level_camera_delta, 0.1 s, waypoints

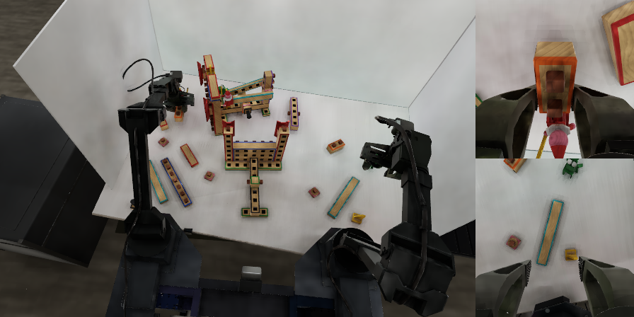R 417 743 389, 7 98 18, 92 1 -40, 53. L -239 943 779, 1 97 23, -100 0 4, 31. Camera 996, 1 87 50, 100 -1 0

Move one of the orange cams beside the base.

R501501499500500500501 L500420520502500501469
